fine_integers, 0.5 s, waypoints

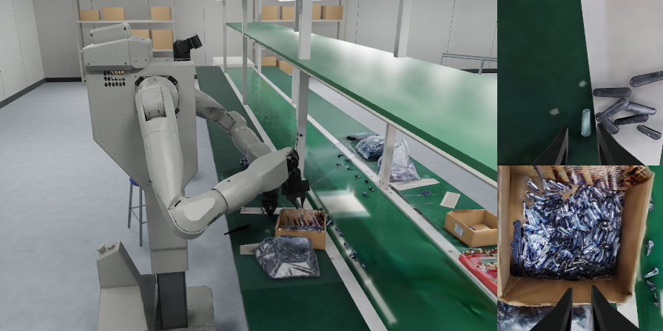R 512 -251 152, 25 16 -95, 96 -20 22, 16. L 445 -17 15, 2 8 -100, 30 95 9, 24. Camera 111 -1745 875, 13 93 -34, 99 -14 0
51208,-25128,15154,23624,19640,4685,1584,44510,-1709,1509,4781,30908,1340,2426

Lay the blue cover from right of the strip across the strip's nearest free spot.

51192,-25137,15137,23631,19636,4675,1546,44544,-1754,1403,4761,30888,1314,2444
